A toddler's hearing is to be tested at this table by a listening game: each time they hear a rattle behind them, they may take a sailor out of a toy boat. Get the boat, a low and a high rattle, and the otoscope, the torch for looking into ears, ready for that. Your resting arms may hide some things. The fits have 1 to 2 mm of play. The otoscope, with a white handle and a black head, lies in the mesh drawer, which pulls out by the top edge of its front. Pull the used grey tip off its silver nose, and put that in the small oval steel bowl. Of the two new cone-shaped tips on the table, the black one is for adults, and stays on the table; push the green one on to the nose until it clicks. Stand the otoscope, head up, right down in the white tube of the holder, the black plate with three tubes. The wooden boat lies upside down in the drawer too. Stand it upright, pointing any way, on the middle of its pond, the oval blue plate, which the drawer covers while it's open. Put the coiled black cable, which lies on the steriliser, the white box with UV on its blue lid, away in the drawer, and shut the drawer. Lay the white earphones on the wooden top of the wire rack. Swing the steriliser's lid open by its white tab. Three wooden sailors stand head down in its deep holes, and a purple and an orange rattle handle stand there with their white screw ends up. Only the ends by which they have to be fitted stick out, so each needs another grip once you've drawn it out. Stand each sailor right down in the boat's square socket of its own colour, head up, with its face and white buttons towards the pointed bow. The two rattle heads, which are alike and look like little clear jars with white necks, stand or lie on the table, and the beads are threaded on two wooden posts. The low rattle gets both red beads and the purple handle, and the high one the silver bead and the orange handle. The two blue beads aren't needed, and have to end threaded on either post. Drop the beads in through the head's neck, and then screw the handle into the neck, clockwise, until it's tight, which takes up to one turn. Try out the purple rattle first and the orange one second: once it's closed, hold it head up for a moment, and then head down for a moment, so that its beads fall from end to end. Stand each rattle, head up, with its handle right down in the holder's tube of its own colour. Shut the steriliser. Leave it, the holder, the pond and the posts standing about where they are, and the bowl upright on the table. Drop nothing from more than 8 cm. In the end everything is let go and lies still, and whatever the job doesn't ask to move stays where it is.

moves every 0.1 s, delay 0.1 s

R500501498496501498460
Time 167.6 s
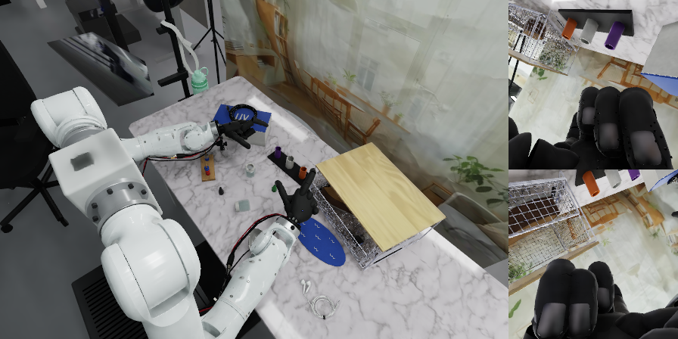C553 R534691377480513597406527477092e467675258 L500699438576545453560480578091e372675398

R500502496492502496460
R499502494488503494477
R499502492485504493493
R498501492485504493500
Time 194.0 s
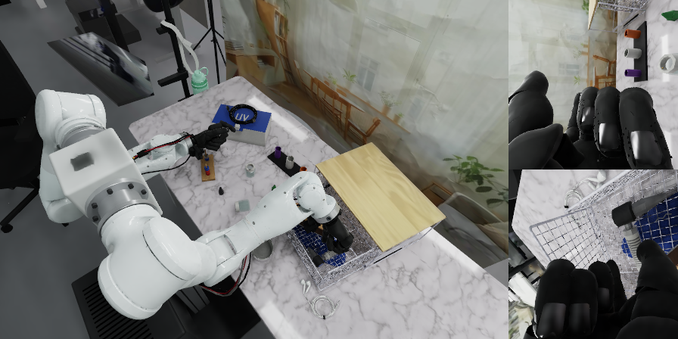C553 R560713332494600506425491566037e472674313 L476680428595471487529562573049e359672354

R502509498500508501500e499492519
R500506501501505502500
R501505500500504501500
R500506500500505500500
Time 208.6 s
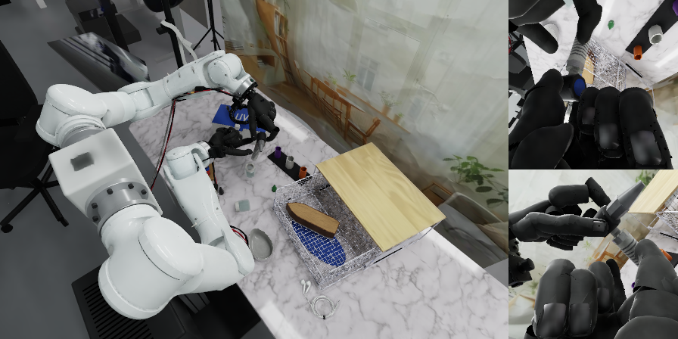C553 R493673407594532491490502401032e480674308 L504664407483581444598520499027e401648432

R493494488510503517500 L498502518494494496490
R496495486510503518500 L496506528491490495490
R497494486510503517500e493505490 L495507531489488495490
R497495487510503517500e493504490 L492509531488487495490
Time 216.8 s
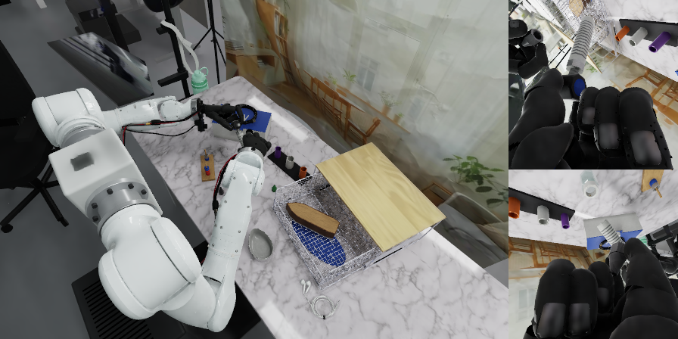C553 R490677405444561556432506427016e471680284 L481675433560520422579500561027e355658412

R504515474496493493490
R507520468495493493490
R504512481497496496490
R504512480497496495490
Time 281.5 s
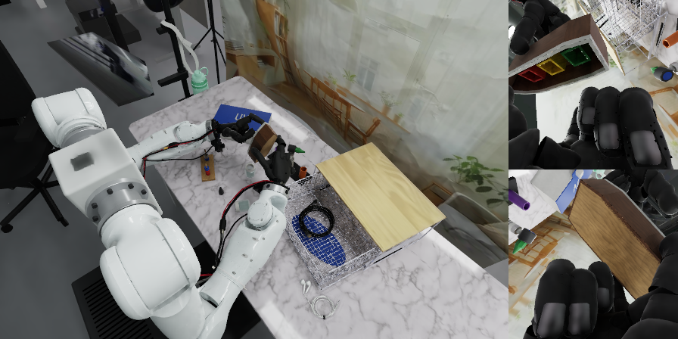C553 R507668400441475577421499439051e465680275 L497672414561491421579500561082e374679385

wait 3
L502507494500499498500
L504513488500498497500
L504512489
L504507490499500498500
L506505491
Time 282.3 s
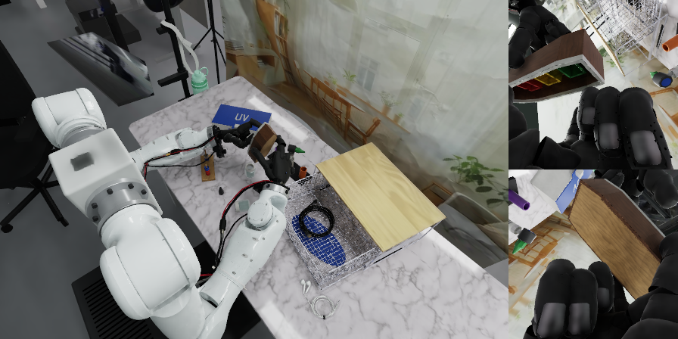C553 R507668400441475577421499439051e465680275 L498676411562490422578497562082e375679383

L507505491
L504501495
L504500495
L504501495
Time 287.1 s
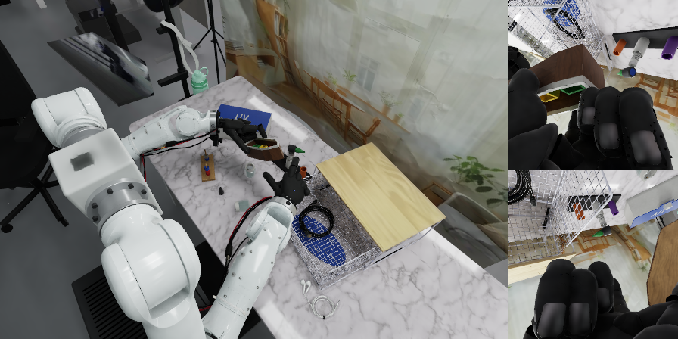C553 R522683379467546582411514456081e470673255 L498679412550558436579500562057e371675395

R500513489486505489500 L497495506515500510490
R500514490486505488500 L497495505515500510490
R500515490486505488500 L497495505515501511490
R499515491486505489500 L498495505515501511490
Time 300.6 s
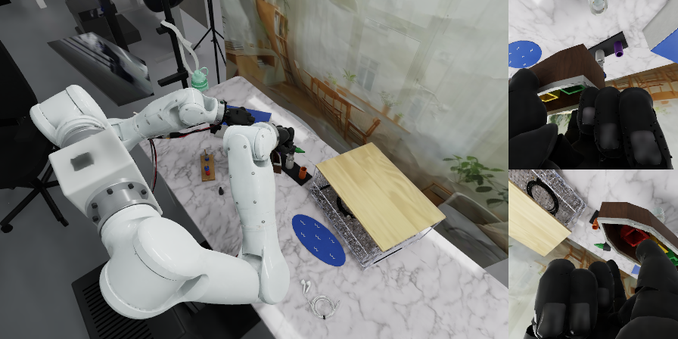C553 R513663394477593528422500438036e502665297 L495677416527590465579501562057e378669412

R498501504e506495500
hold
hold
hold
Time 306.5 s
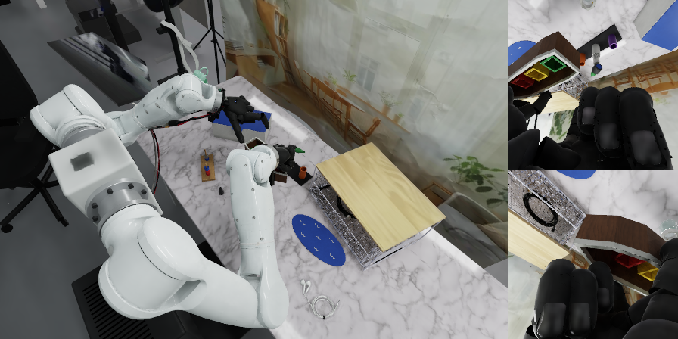C553 R516681390481594530420503440056e500667283 L494669420523592468583499556082e379665417

R520522475499504501490 L492517526507507502500
R513515483 L495513518504505502500
R513515482500502500490 L495513518504505502500
R517518479501503500490 L494514521506508502500
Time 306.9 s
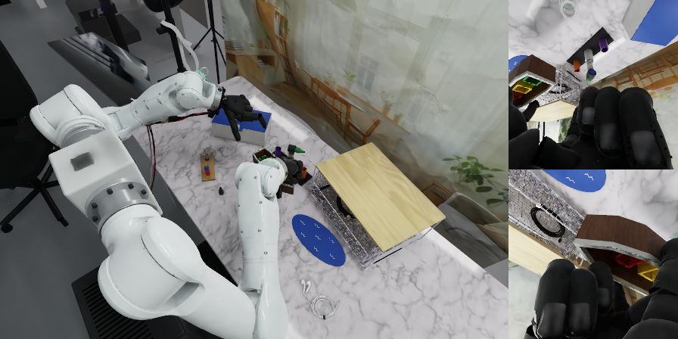C553 R523688382482593531418503443056e499667274 L492675428518595474589496545082e375662419

R520523474499504501490 L492517526507508502500
R514517482 L495511519505505501500
R514516482499502500490 L495512518505505502500
R517518479500502500490 L494515521506507502500
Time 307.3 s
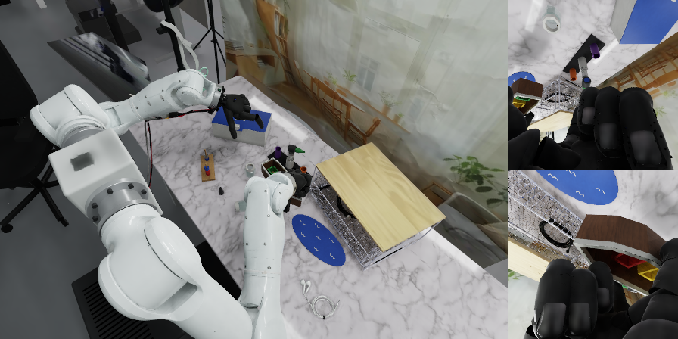C553 R529695375483593531416502446056e498666266 L489680435514597480593495536082e373659422

R520523474499503501490 L493517525507508502500
R514516482 L495511517505505502500
R514516482500503501490 L495511517505505502500
R517518479501503501490 L495514521506508501500
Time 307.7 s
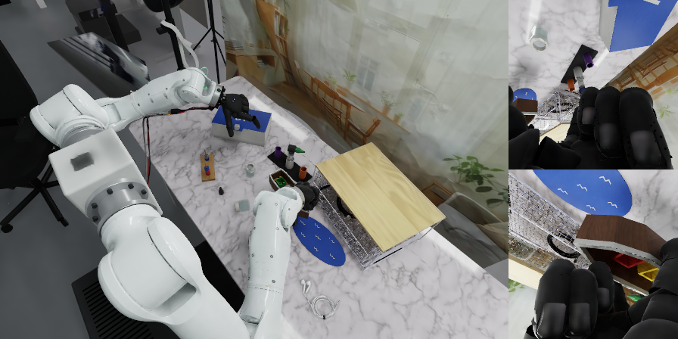C553 R536702368483593532414502449056e496664259 L487685443509599487596494526082e372656424

R520523473499504501490 L493517525506508502500
R514516481 L496512517504505502500
R514516482499502500490 L496511517505505501500
R517518480500502500490 L495513521507508501500
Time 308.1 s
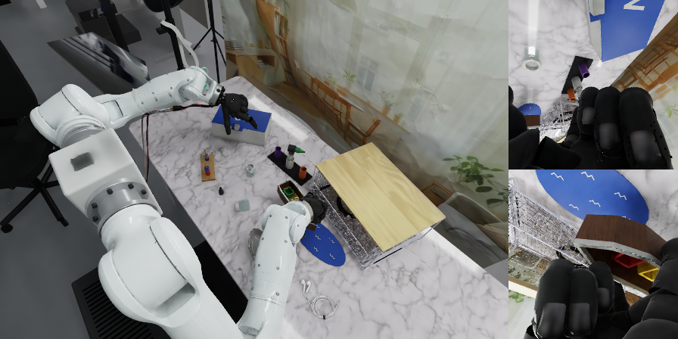C553 R543709360484593534412502452056e494662254 L485691452507600495599494514082e372654426

R520523474499504501490 L493517525507508502500
R514516481499503501490 L496511517504505502500e501487510
R514516482499502501490 L496511516504505502500e501484512
R516517481500502501490 L495512521506507501500
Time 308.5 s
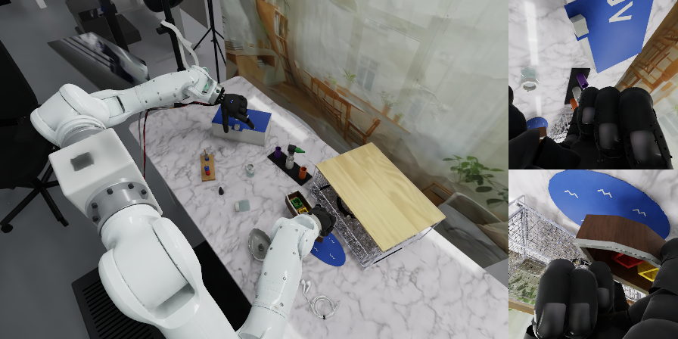C553 R550716353484593534411501455056e493661251 L483696459504600503600496503082e374651429

R517518478500503501490 L494513520505507502500
R513514482 L495511516504505502500
R508509489499502500490 L498506510503503501500e501489507
R507507491 L498505507502502500500e500487508
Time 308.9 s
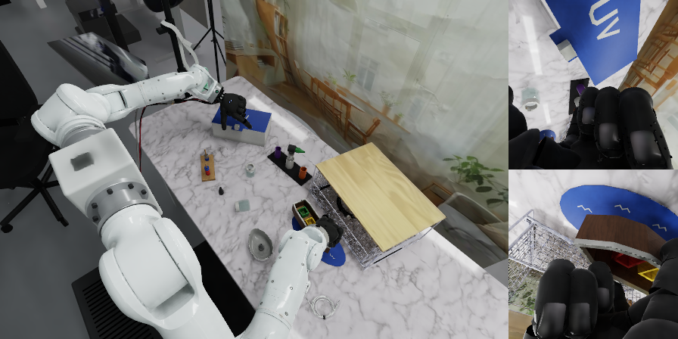C553 R555722346485593534409501458056e493660249 L481701465502600508600498495082e375648432

R507507492 L498504509503503500500
R506507492500501500490 L498505509503502501500
R505506492 L499504506502502501500
R504505493 L499503504
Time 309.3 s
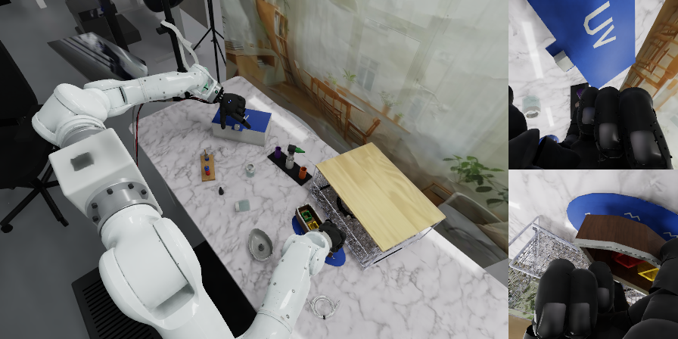C553 R557724344486593534409501458056e492660249 L480702468502599511600499492082e375645433

R505504494500501501490 L500503503501502500500e502492505
R505504494 L500503503e502491506
R505504495 L499503506502501501500
R503502496 L500502505
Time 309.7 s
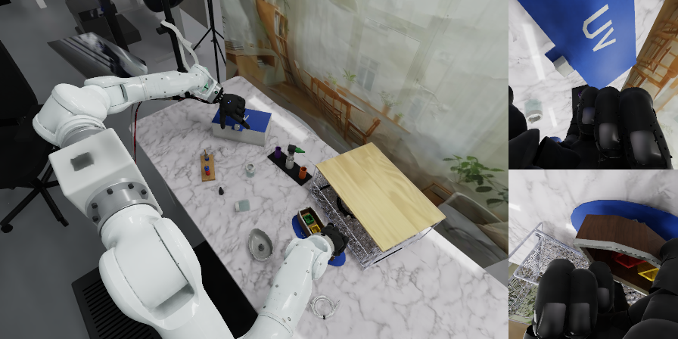C553 R559726342485593534409501459056e492660249 L479704470502599513599500489082e376642435

R502501498
hold
L502500498
L501500498
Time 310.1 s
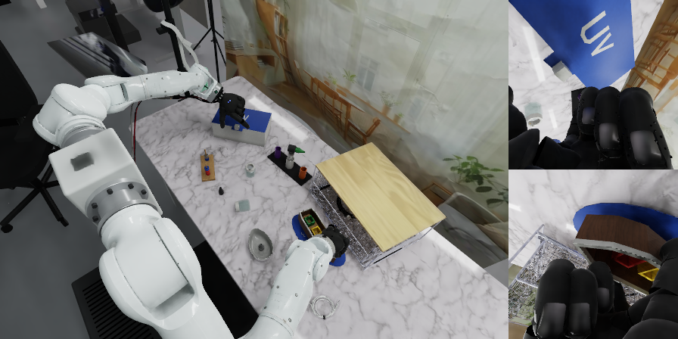C553 R560727341485593534409500459056e492660249 L479704471501599513599500489082e376642435

hold
hold
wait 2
R500502501501501500490
R501505502
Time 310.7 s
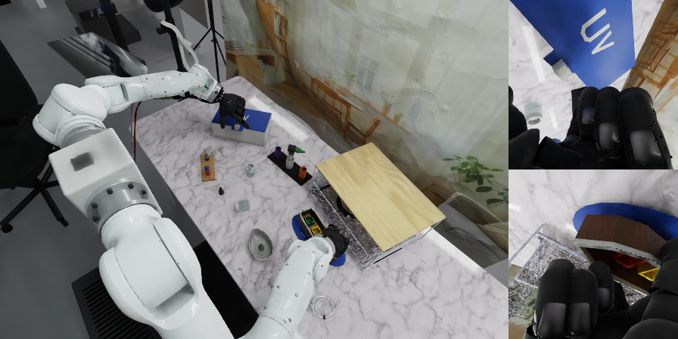C553 R560727342485593535409501460056e492660249 L479704470502599513599500489082e376642435

R500507502501500500490
R500508502
R500508502501500501490
R500507502
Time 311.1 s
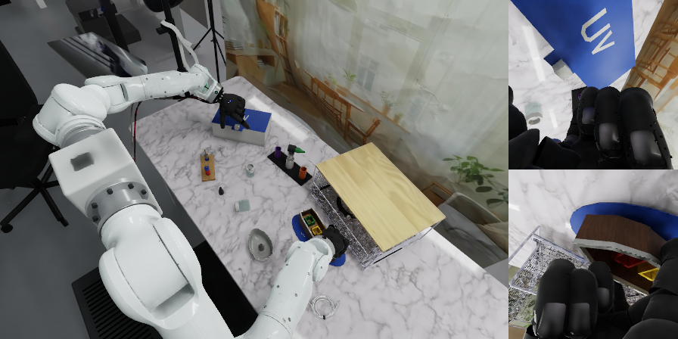C553 R560730342485592536408501460056e492661250 L479704470502599513599500489082e376642435

R500506501
R499505501
R499506501
R499506501
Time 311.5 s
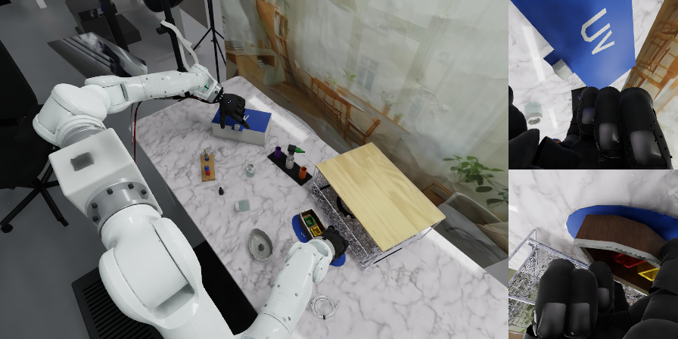C553 R560732343485592537408501460056e491662251 L479704470502599513599500489082e376642435

R499506500
R499506500
R500506500
R499505500
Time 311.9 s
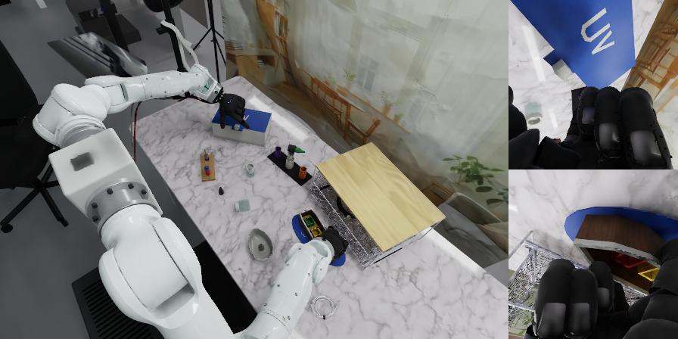C553 R561733343485591538408501460056e491663252 L479704470502599513599500489082e376642435

R500500500500500500490
R500500500
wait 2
L500500500500501500460
L500500500500501500460
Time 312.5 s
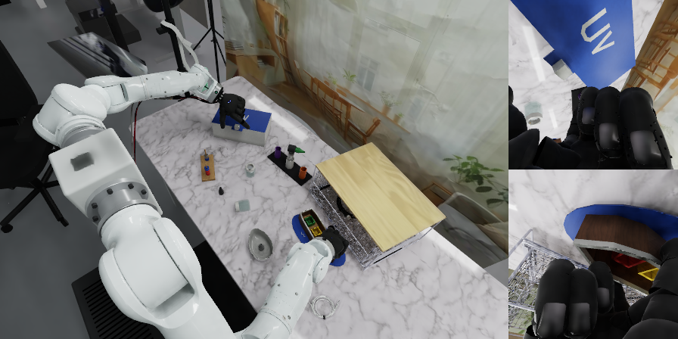C553 R561733343485591538408502460056e491663252 L479704470502599514599500488059e376642435

L500500500500500500476
L501500500500500500494
hold
hold
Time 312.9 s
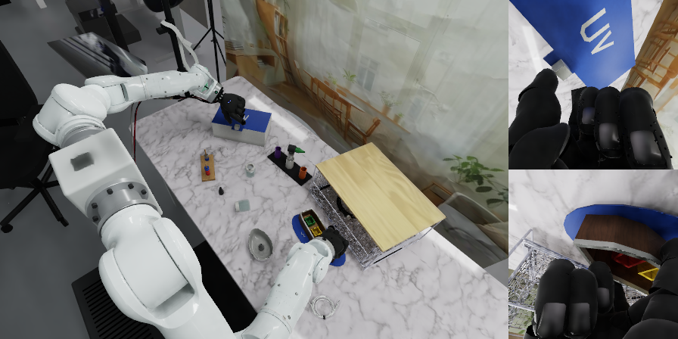C553 R561733343485591538408501460056e491663252 L479704471502599514599500489035e376642435

hold
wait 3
L499507499
L499513499
L498515499
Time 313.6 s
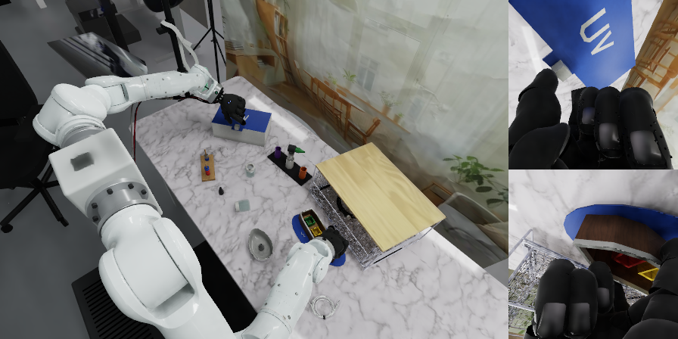C553 R561733343485591538408501460056e491663252 L479706471502599514599500488035e377643435

L499511499
L499509500
L500508500
L499509500e502497502
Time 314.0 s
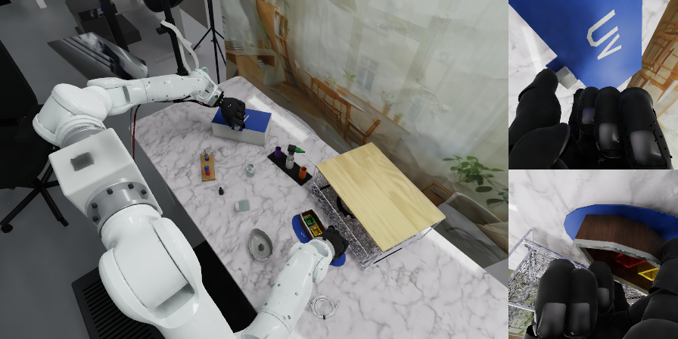C553 R561733343485591538408501460056e491663252 L479710471502599514599500488035e378643434

L500509499e502496502
L499507502
L499504503
hold
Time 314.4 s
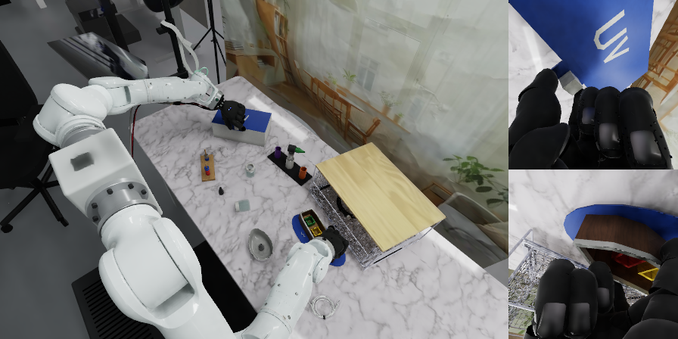C553 R561733343485591538408501460056e491663252 L479713470502599513599500488035e378643435

hold
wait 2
L500499500500501500495
L500499500500501500495
L501499500500500500495
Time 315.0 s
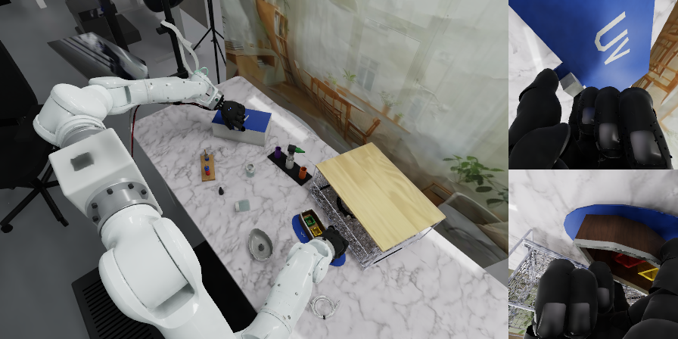C553 R561733343485591538408501460056e491663252 L479713470502599513599500487032e378643435

L500500500500500500495
L500500500500500500495
L500500500500500500495
L500500500500500500495
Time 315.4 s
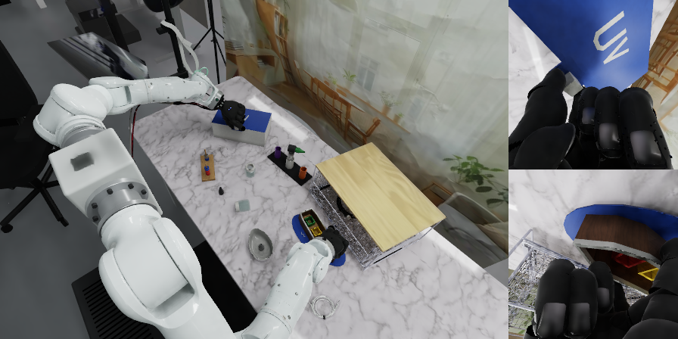C553 R561733343485591538408501460056e491663252 L479713470502599513599500488021e379643435

L500500500500500500495
L499500500500500500495
L499500500500500500495
L500500500500500500495
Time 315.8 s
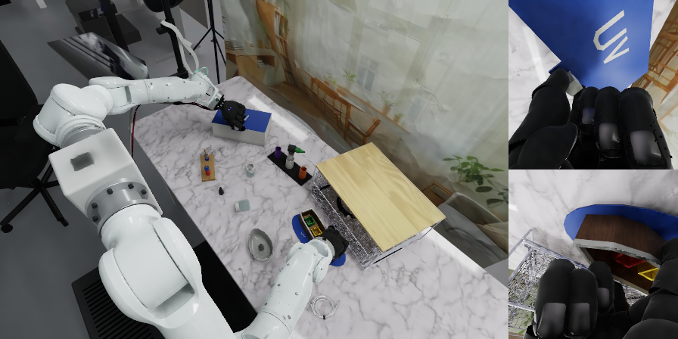C553 R561733343485591538408501460056e491663252 L479713470502599513599500488018e379643435

L500500500500500500495
L499500500500500500508
hold
hold
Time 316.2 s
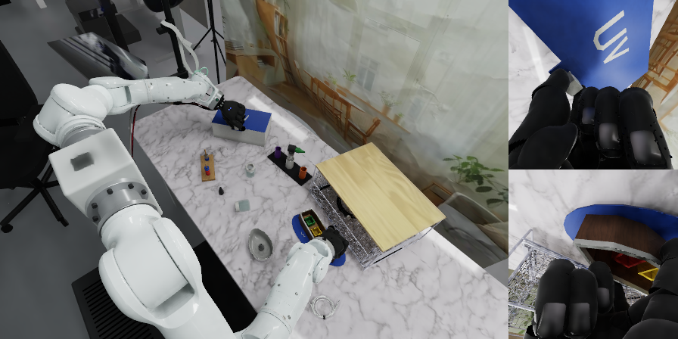C553 R561733343485591538408501460056e491663252 L479713470502599513599500488018e378643435

hold
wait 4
L501487503500499499500
L502473506500498499500
L503464512501497499500
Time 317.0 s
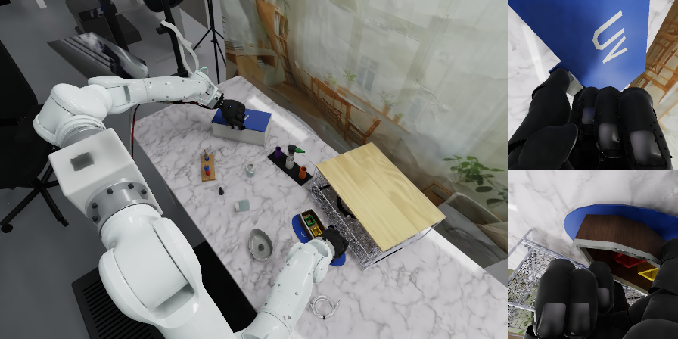C553 R561733343485591538408501460056e491663252 L479708471502599513599499489018e378642435

L505461517501496498500
L507462523501496498500
L508464527501496498500
L509467532502496497500
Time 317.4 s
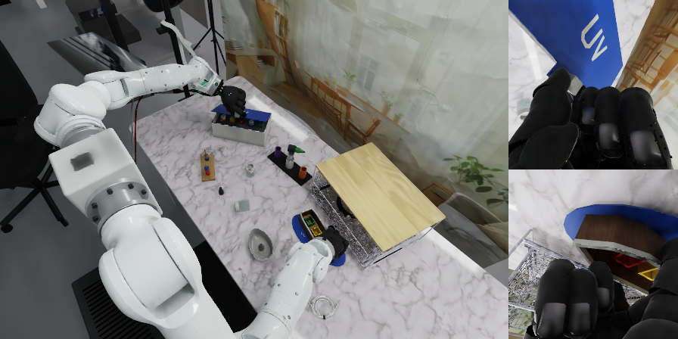C553 R561733343485591538408501460056e491663252 L481695477503599512600498493017e379638437

L510469535502495497500e516485508
L511475536501495498500e521484508
L511479537502496499500
L507488526501497500500
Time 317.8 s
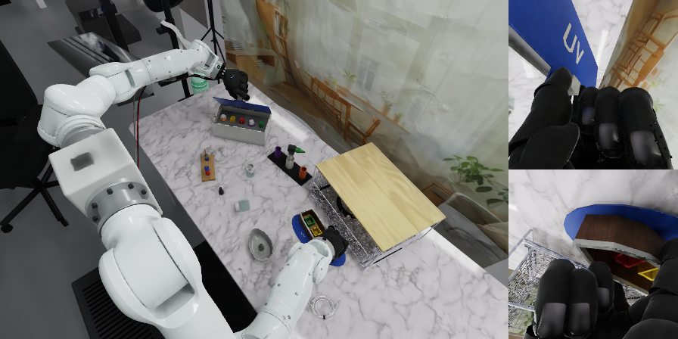C553 R561733343485591538408501460056e491663252 L484685490506599513600495497016e385634440

L507492523501497499500
L507494524501497499500
L507495523501497499500
L505497517e516487503
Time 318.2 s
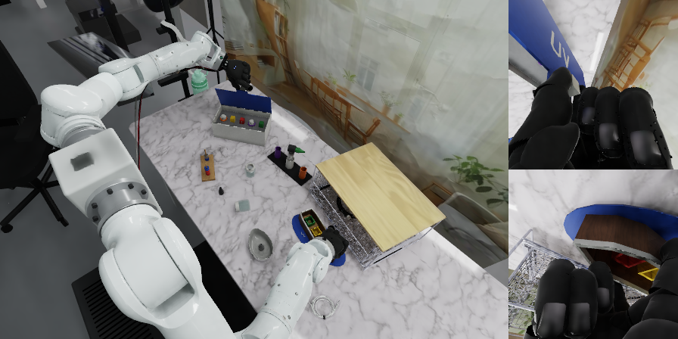C553 R561733343485591538408501460056e491663252 L486682498507599513600493500016e393631441

L504499514e515487502
L503500513501499501500
L504500512
L503501510
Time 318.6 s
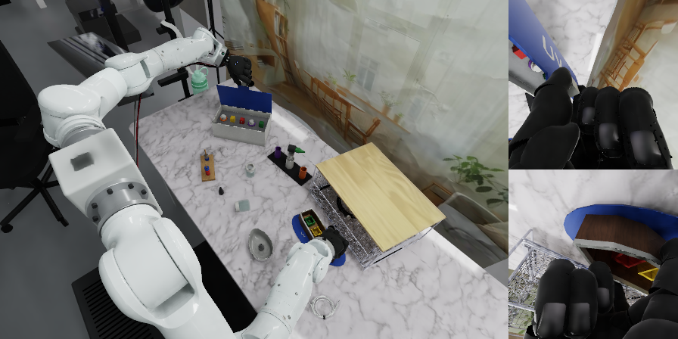C553 R561733343485591538408501460056e491663252 L488681503507599513600492501016e399627441

L503501509501498500500
L503501508
L503501508
L503501507
